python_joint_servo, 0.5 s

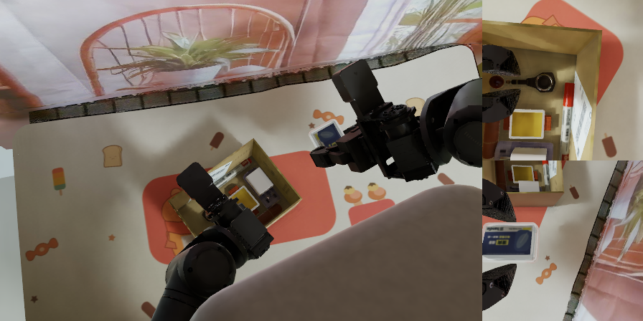R joints -16 -43 35 -112 -82 63 -42, 374 -163 159, 34 17 -93, 37 -93 -4, 59. L joints 5 5 -31 -89 72 22 73, 276 55 31, 17 10 -98, 51 -86 0, 17. Camera 148 48 1028, 25 -5 -97, -19 -98 0
right.servo_j([-0.273, -0.744, 0.608, -1.949, -1.427, 1.100, -0.727])
right.gripper.move(0.059)
left.servo_j([0.081, 0.079, -0.549, -1.559, 1.257, 0.384, 1.274])
left.gripper.move(0.017)

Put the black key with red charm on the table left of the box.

right.gripper.move(0.053)
left.servo_j([0.022, 0.139, -0.655, -1.500, 1.333, 0.286, 1.255])
left.gripper.move(0.010)
